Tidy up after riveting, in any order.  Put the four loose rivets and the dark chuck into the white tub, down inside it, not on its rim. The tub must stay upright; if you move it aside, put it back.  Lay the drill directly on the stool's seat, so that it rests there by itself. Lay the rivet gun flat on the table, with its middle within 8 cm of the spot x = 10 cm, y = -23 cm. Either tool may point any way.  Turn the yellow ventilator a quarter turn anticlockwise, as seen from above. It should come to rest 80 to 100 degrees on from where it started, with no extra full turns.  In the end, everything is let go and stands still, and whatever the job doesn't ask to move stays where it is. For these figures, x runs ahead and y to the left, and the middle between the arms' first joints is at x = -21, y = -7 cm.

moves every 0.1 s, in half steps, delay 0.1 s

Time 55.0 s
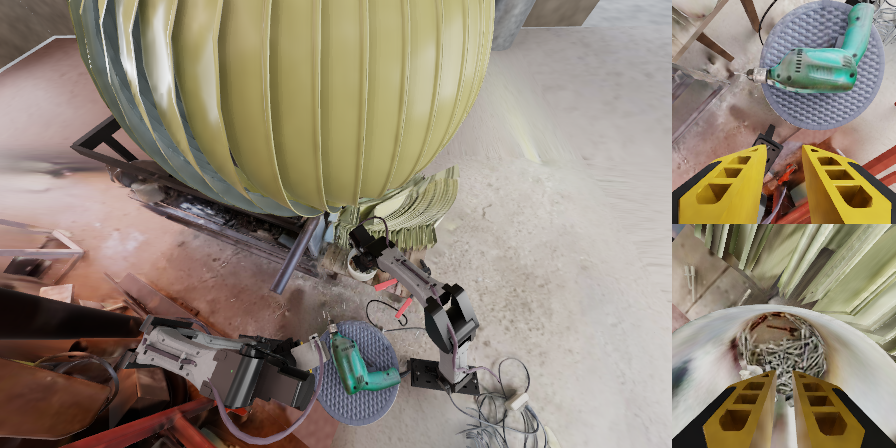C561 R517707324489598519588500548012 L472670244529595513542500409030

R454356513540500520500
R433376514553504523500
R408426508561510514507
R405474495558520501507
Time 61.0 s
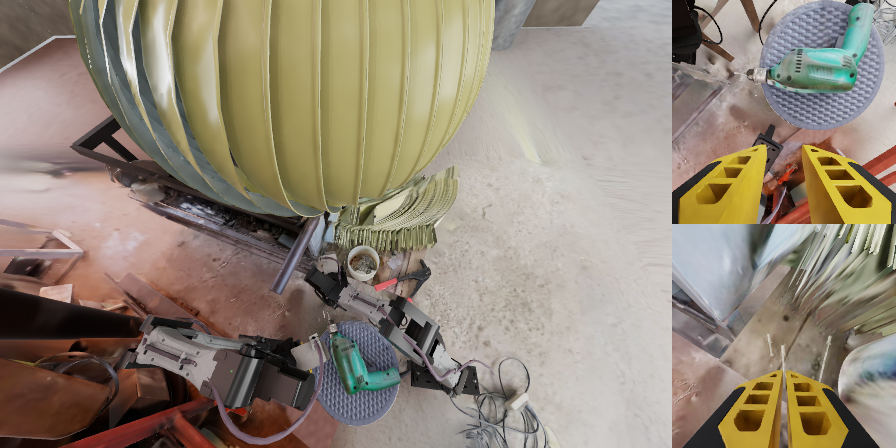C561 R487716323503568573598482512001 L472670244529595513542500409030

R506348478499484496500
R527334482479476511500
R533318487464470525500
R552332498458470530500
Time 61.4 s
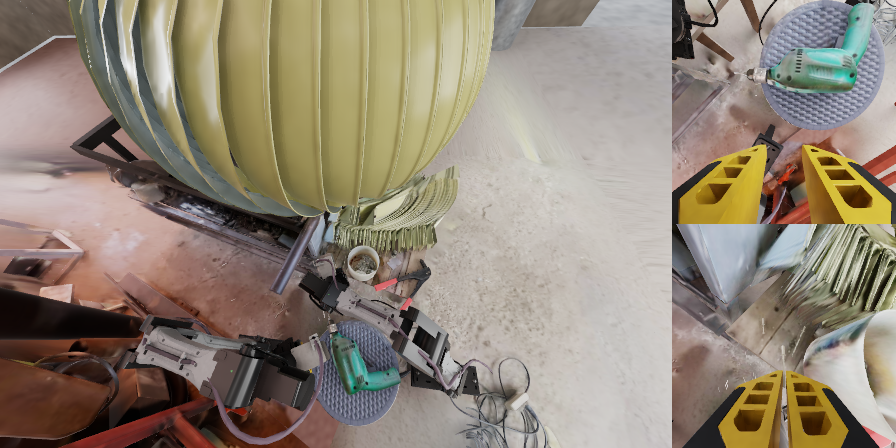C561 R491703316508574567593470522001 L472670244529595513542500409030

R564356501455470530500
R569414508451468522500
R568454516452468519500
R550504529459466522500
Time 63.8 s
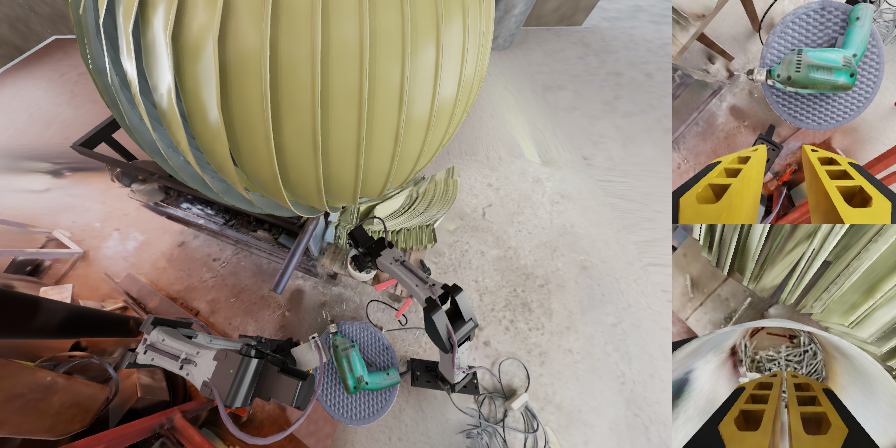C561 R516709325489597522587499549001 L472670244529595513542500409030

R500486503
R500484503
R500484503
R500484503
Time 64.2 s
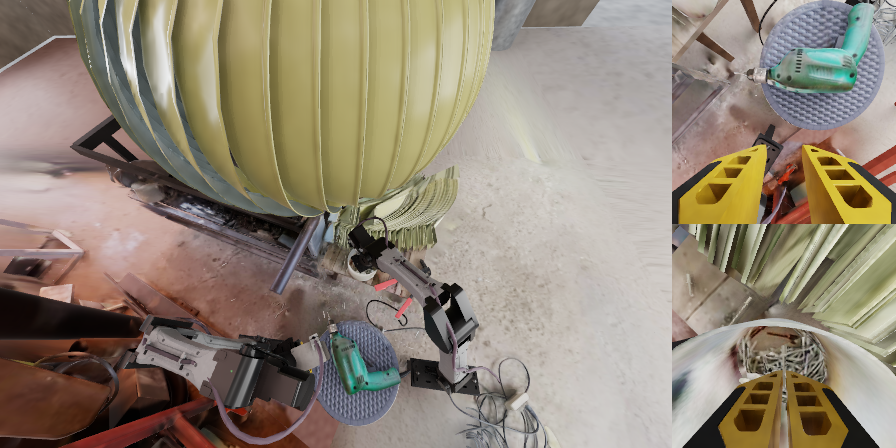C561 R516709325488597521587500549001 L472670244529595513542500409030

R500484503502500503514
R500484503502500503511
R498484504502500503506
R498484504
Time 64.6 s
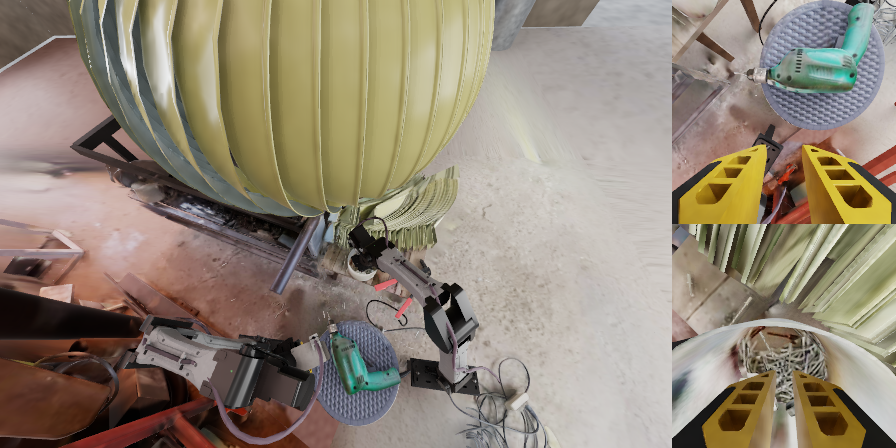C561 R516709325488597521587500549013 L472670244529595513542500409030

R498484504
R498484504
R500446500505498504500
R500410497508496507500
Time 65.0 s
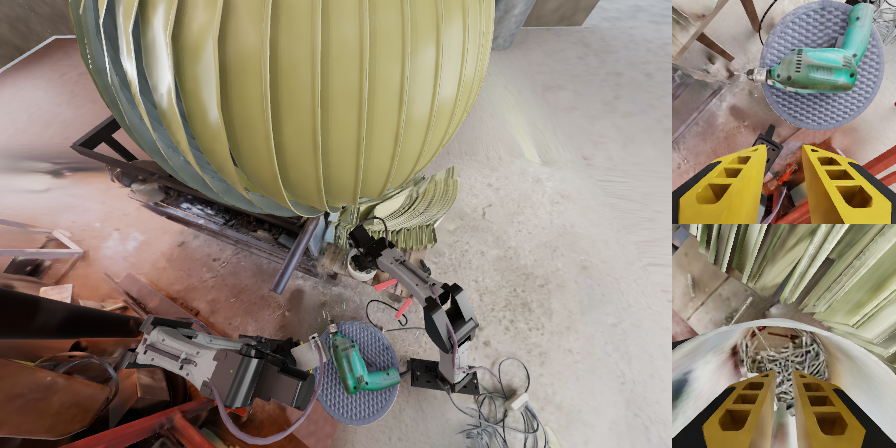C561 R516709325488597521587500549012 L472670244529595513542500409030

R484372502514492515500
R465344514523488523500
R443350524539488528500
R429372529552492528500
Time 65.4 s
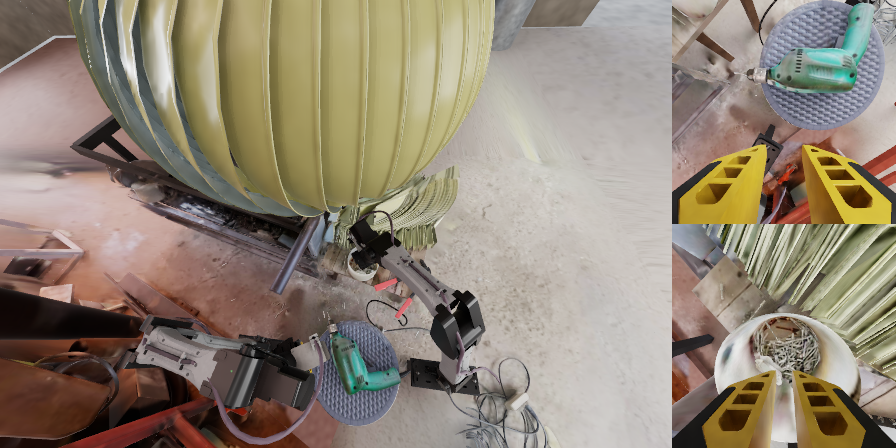C561 R514695325483596524587503550012 L472670244529595513542500409030

R407412523559498521509
R398452508560506509509
R408500495554522499505
R427526490551538491500
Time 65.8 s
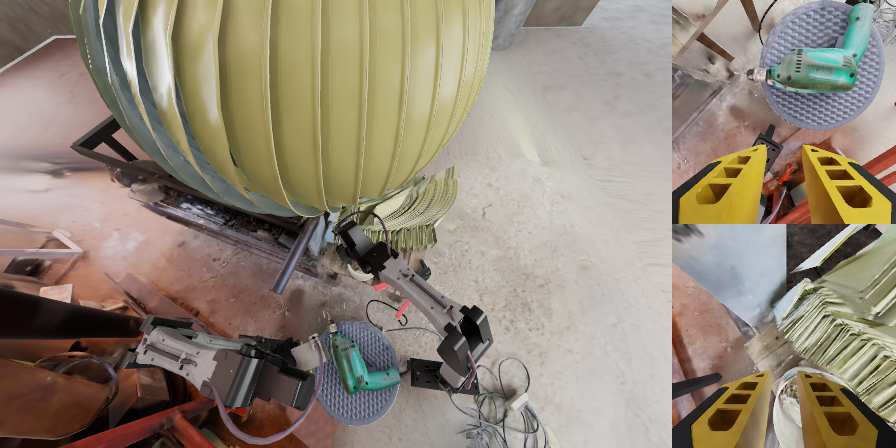C561 R496682330467579552584500554021 L472670244529595513542500409030

R451538495547550492500
R464554502544558494500
R475584504534558499500
R478598504528556504500
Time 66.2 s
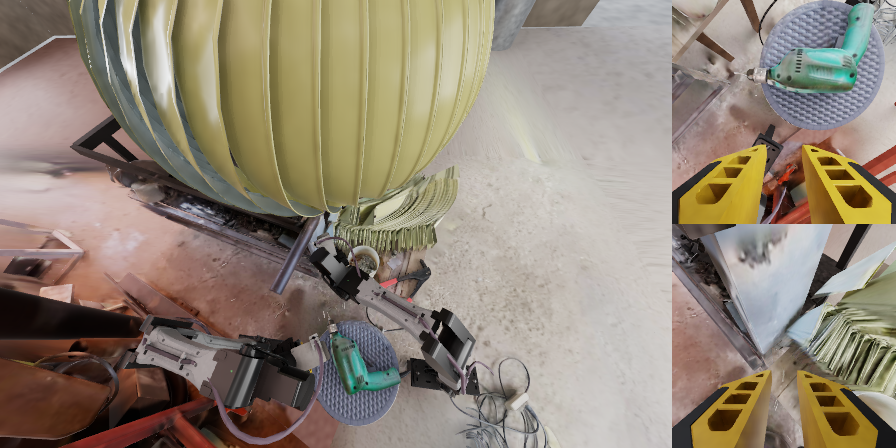C561 R481686328476562575592491537021 L472670244529595513542500409030

R490614513502534509500
R500622523478514514500
R512596526468492514500
R518576527465478514500
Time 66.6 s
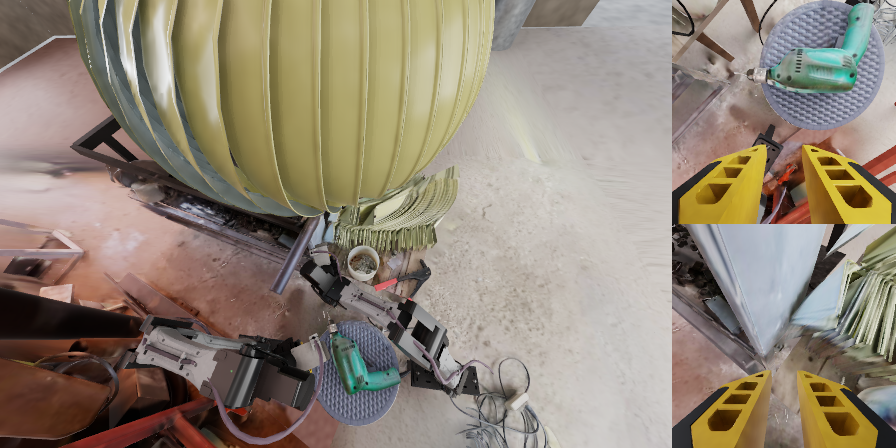C561 R478704330484562577597495525021 L472670244529595513542500409030

R515562513475480507500
R507558500485488497500
R500546490492492493500
R497536490495494494500
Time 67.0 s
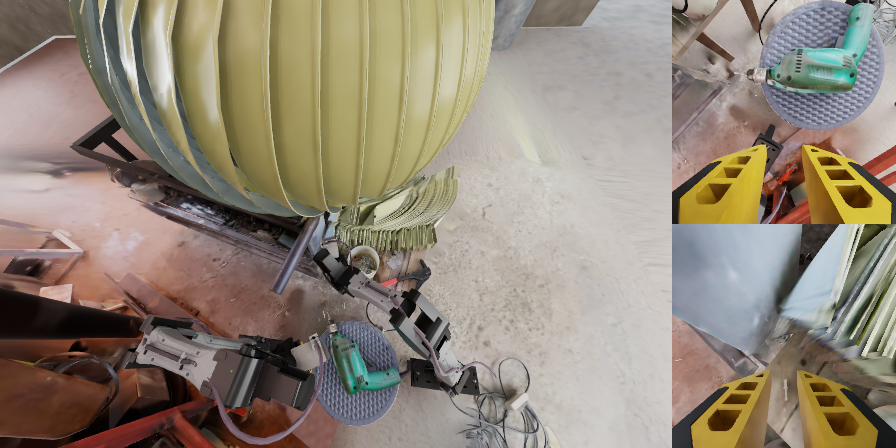C561 R482711334477569568596504528021 L472670244529595513542500409030

R497528490496496495500
R498526491496498495500
R498526491
R498524491
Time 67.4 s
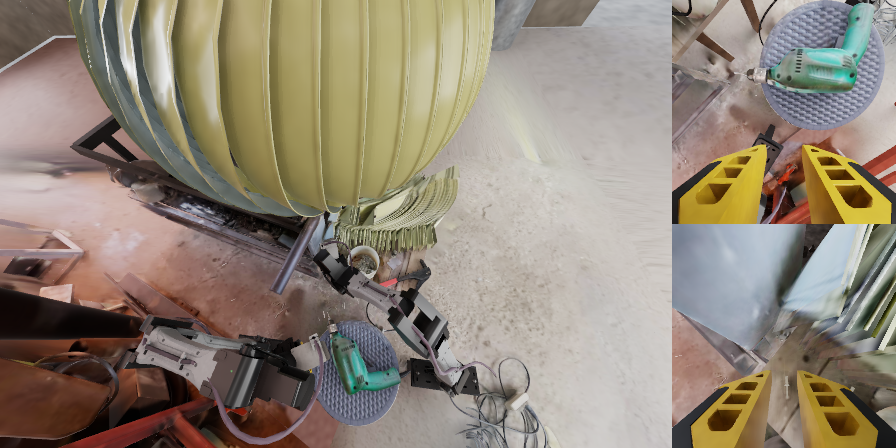C561 R482713334476570567595504529021 L472670244529595513542500409030

R498522491
R497520492
R501518494
R499512496
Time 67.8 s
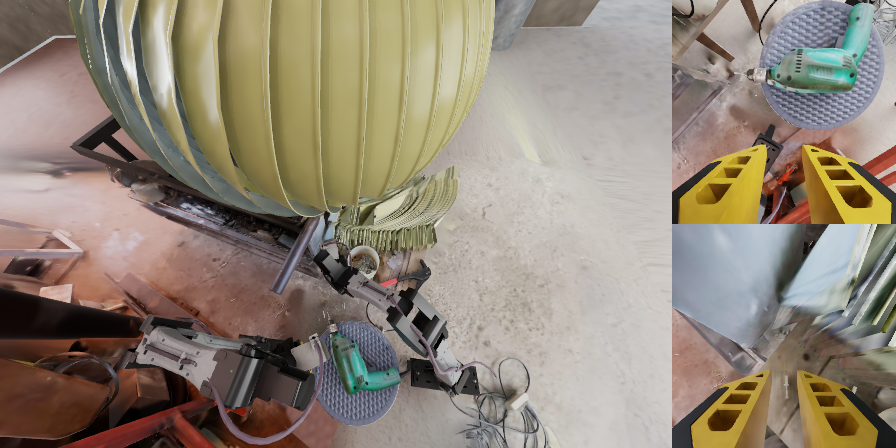C561 R482714333477571566596504529021 L472670244529595513542500409030

R499510496
R499510496
R499512496
R499510496
R500510497
R500508497
R500508497
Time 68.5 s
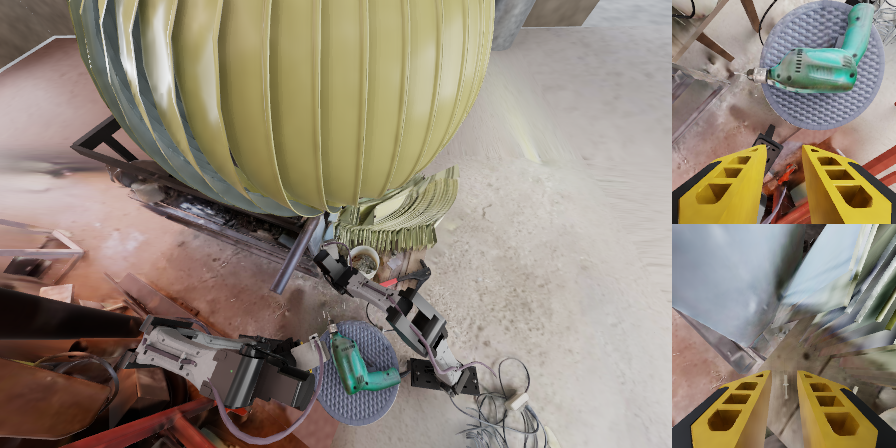C561 R482715333477571566596503529021 L472670244529595513542500409030

R499508496
R499508496
R499506496
R500506497
R500506497
R500506497
R499506496
R499506496
R500504497
R500504497
R500504497
R500504497
R500504497
R501516494
R501528492498500494500
R504538492497502492500
R506538495497502492500
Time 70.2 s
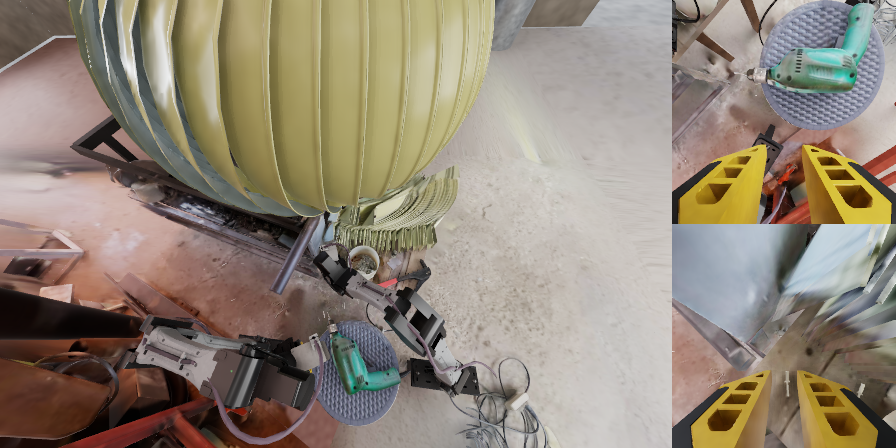C561 R482718332478573565595502530021 L471670244529595513542500409030

R506522498
R507520500
R506510501
R505502504500502500500
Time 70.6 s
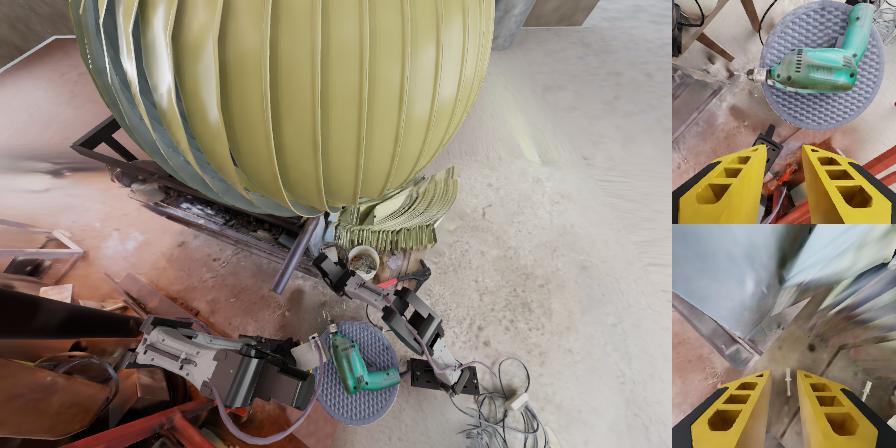C561 R482719332479573565595501530021 L471670244529595513542500409030

R505500504
R505502504
R505502504
R505502504
R505502504
R505502504
R504502502
hold
R503506500499500498495
R504512499498500497495
R502510499499500498492
R502510499497500500493
R500510497497500500494
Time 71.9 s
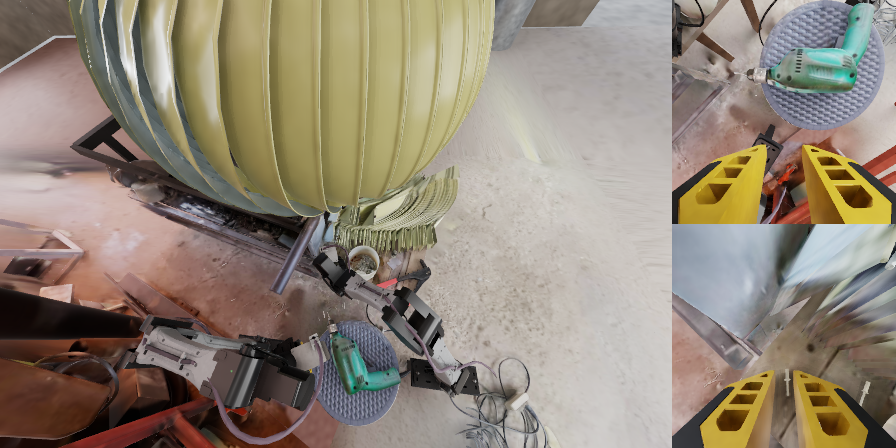C561 R482719332479573566596500530013 L471670244529595513542500409030

R500510497497500500495
R500510497497500500495
R500510497497500500495
R500510497
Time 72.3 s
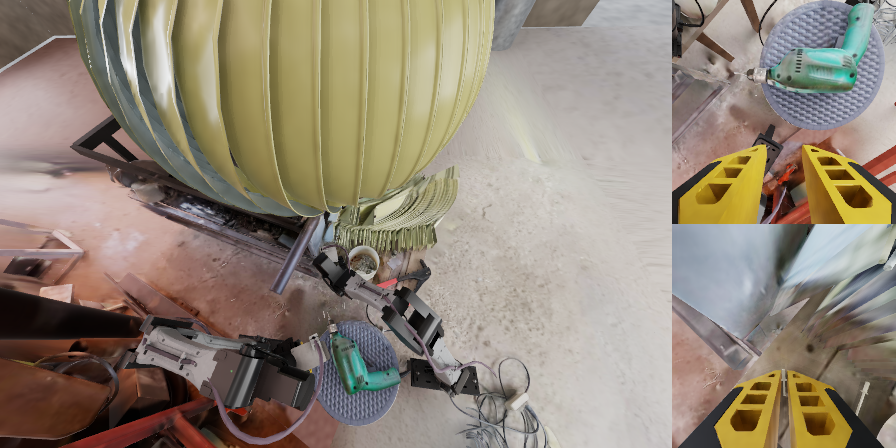C561 R482719332479572566596500529004 L471670244529595513542500409030

R500510497
R500510497
R500480497508510491506
R500448497519520485500
R500416490531528481500
R489386486543532484500
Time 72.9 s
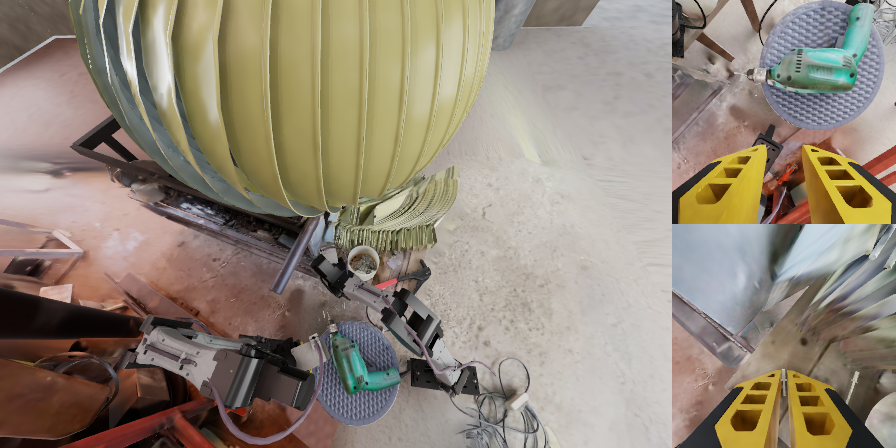C561 R484719330488573568596493525004 L472670244529595513542500409030

R493370480533516490500
R503360478516504495500
R521348474490486503500
R524326479475476517500
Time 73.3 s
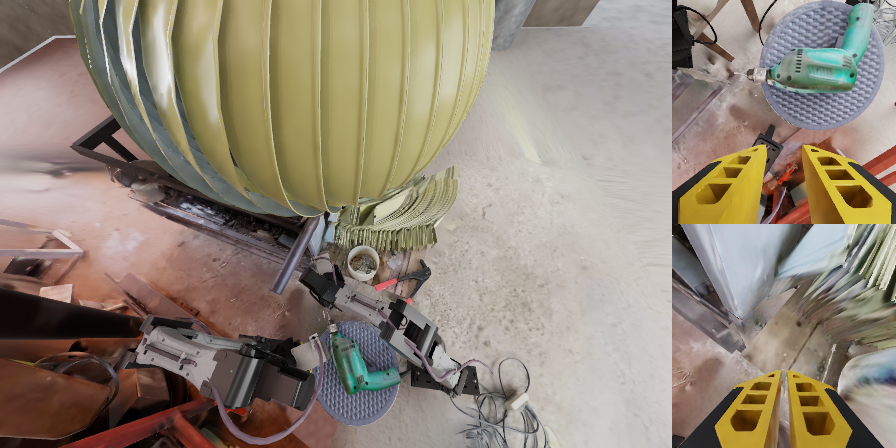C561 R485712322501570571594476522004 L472670244529595513542500409030

R529326488463470524500
R538342494458468524500
R552372498457468523500
R558392501459466522500
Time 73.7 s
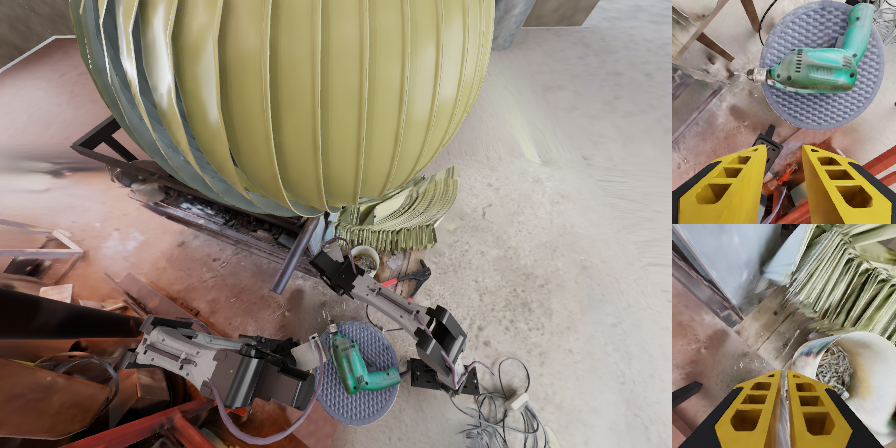C561 R495694319496586552592483535004 L472670244529595513542500409030

R568438506461468518500
R575476513465472514500
R563512523479478511500
R546534533491482512500
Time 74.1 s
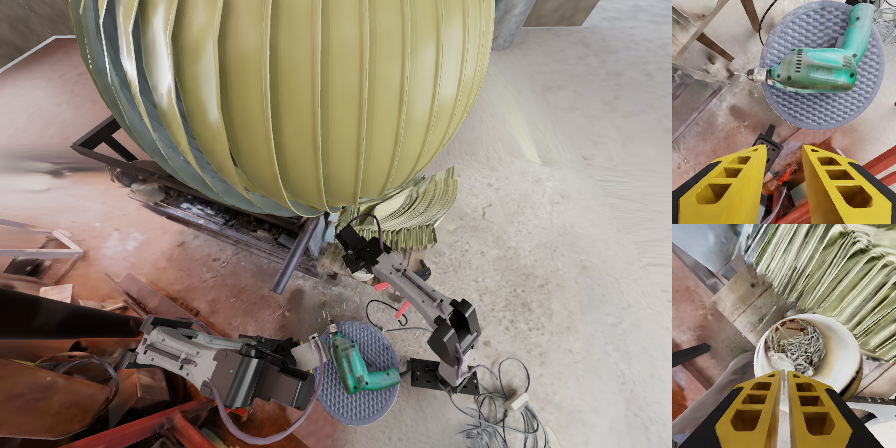C561 R511691322491596528589495545004 L472670244529595513542500409030

R518560527496486508500
R502572519496490505500
R495566506495494504500
R501554494493496500500
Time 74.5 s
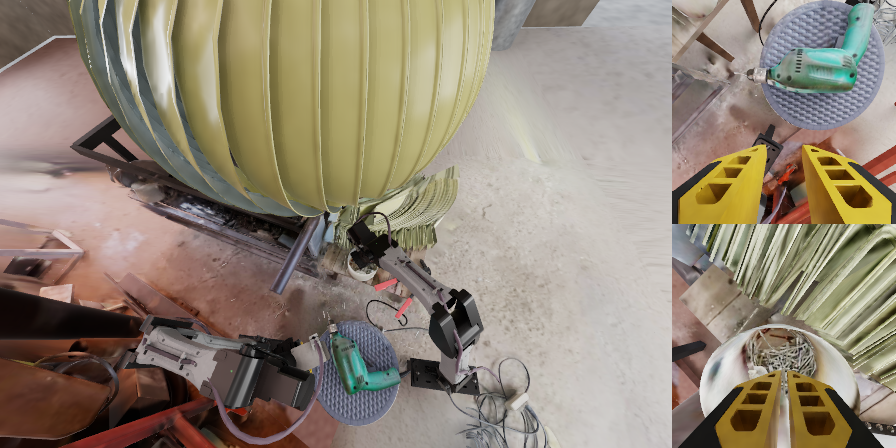C561 R515702326488596525587498549004 L472670244529595513542500409030

R502522496
hold
R495496506500500507500
R495502506500502507500
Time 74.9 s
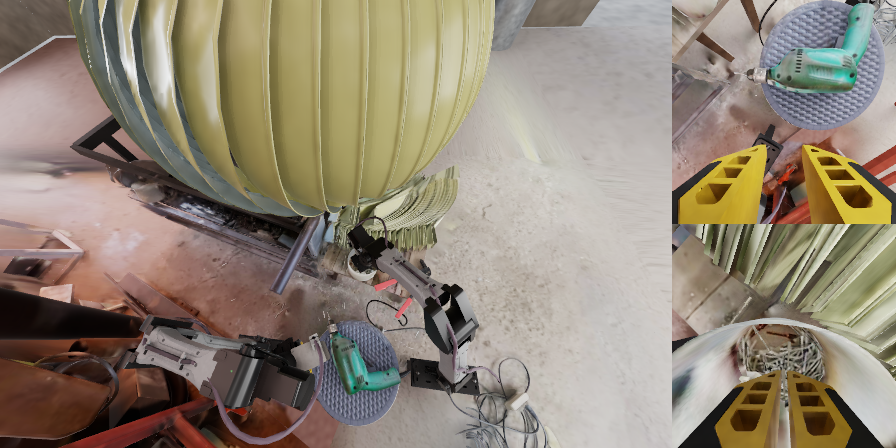C561 R516708325490597522587498549004 L472670244529595513542500409030

R496502505500502507500
hold
R500494503
R498492504
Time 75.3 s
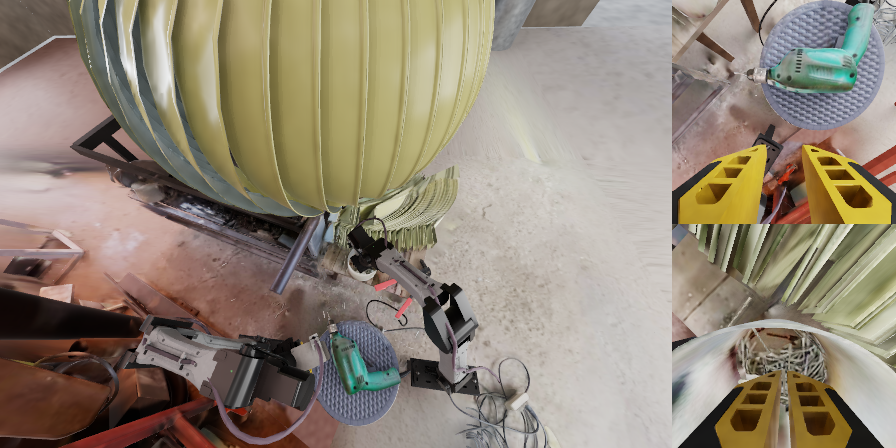C561 R515710325489597522587498549004 L472670244529595513542500409030

R498492504
R498490507502502506500
R498490507502502506500
R498490507
R498490507
R498490504
R498490504
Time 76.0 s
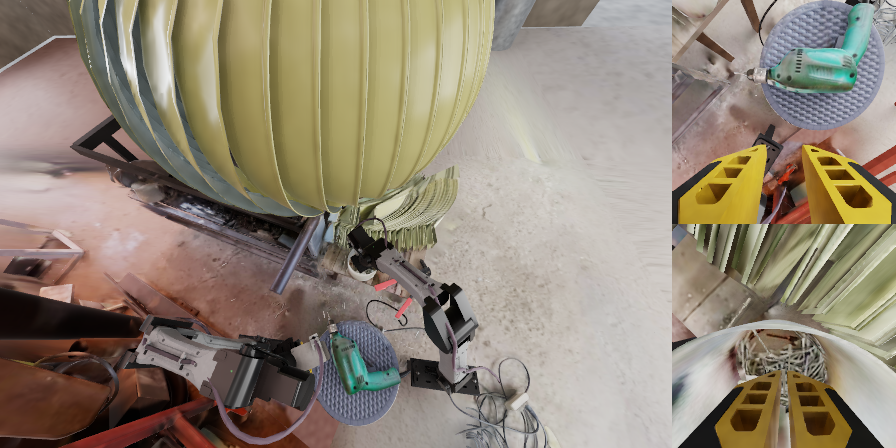C561 R515710325489597523587498549004 L472670244529595513542500409030

R498490504
R498490504
R498490504
R498490504499500506514
R498490504501500504507
R498490504
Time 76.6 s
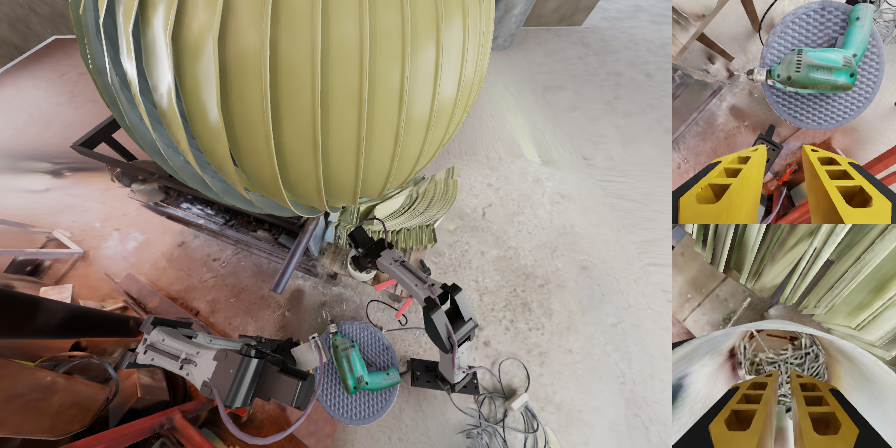C561 R516710325489597522587499549011 L472670244529595513542500409030

R498490504
R498490504
R498490504
R497490502
R496456498
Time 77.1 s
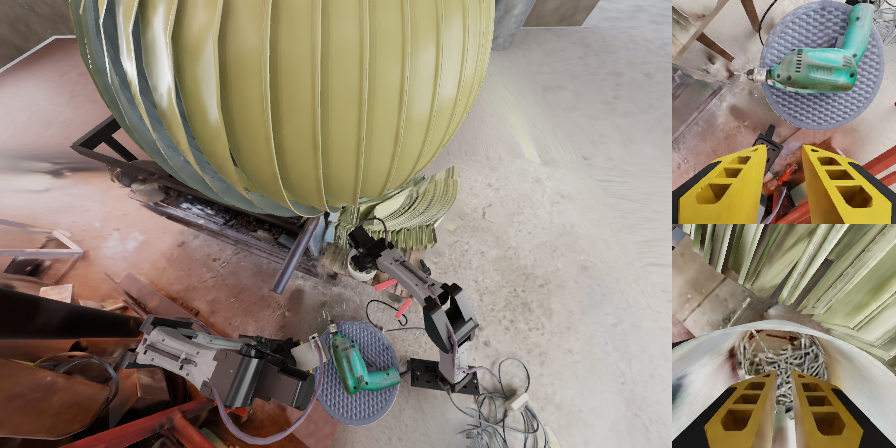C561 R516710325488597522587499548011 L472670244529595513542500409030

R497422492506500501500
R496388495514508502500
R493360500524514505500
R466350506542532508500
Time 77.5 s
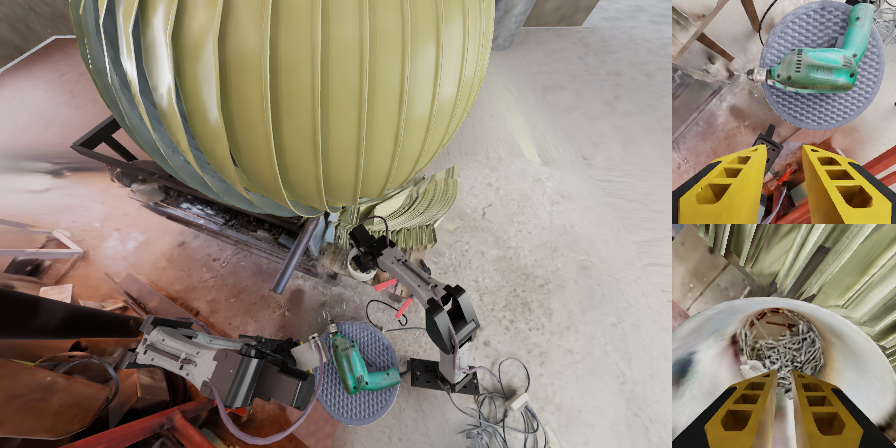C561 R517705323491598519588499547011 L472670244529595513542500409030

R437356510557546509500
R426398502562552508500
R433434498560554507500
R453462498561556504500
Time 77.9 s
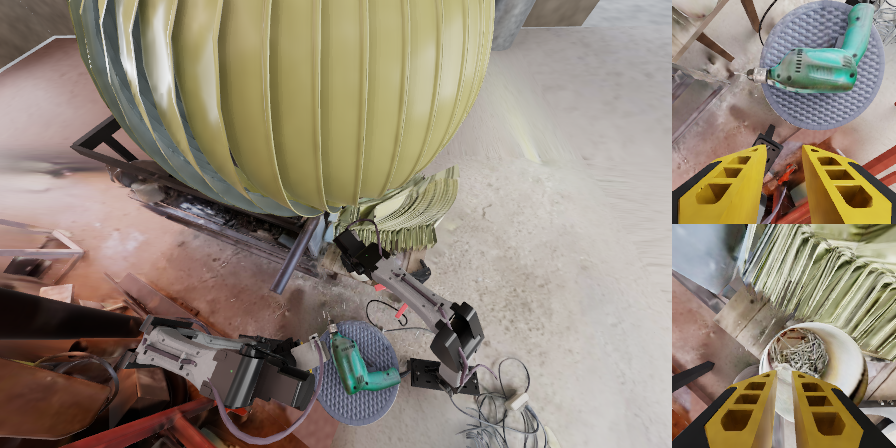C561 R505690322492590542595494532011 L472670244529595513542500409030

R465478497560554502500
R473488498562552503500
R479498499563552500500
R490516497558554493500
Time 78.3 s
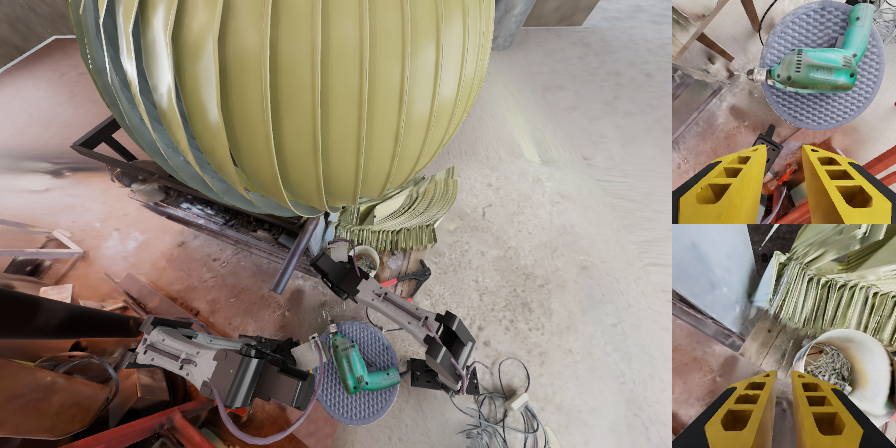C561 R494688321499574567599493509011 L472670244529595513542500409030

R493524498555554490500
R503544510545558490500
R504550525537562492500
R501552537516560508500
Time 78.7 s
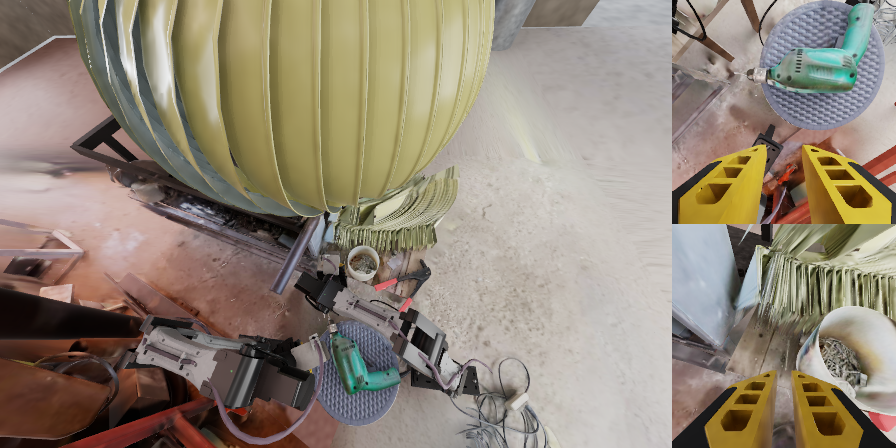C561 R492699319523560576597482484011 L472670244529595513542500409030

R494552545502558529500
R500542546500544533500
R507542542501532527500
R515536523500516510500
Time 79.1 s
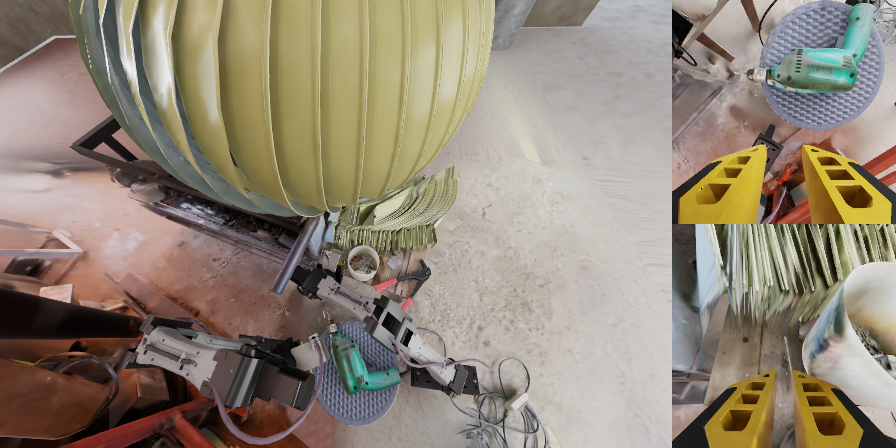C561 R493711325539563567591487460011 L472670244529595513542500409030

R516530511500506500500
R509514505
R508506501
R507502502
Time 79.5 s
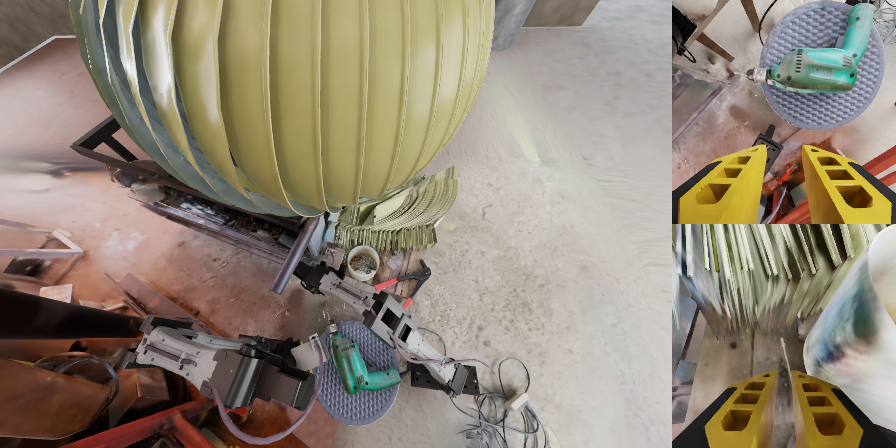C561 R495715327540565564589488456011 L472670244529595513542500409030

R507504502
R507502502
R507500502
R505498504
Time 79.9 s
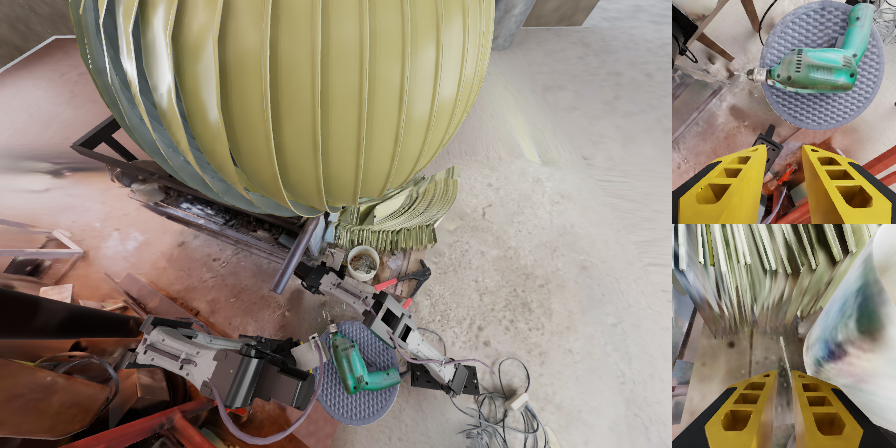C561 R495716327540565564589488456011 L472670244529595513542500409030

R505498504
R505498504
R505498504
R505496504
R505498504
R505498504
R505498504
R505498504
R505498504
R505498504
R504496502
R504496502
R502496503
R507502502
R508508501
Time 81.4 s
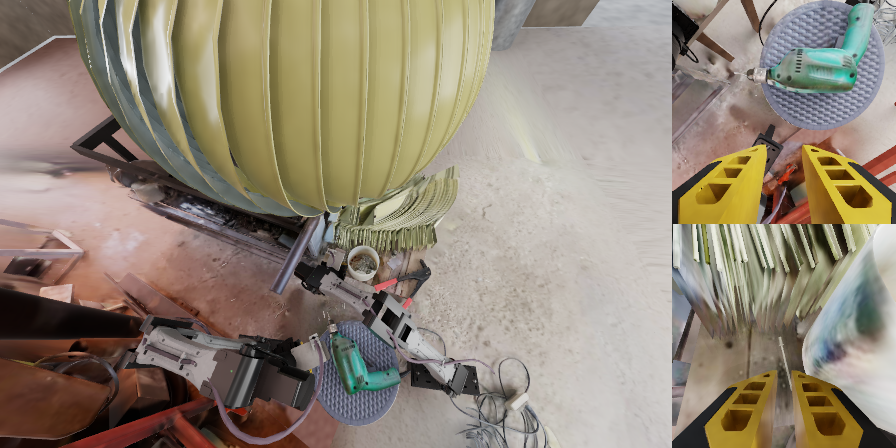C561 R496717327541565564589488456011 L472670244529595513542500409030

R512514499501500494500
R513512497500500493500
R512516499498500491500
R513522497498500491500
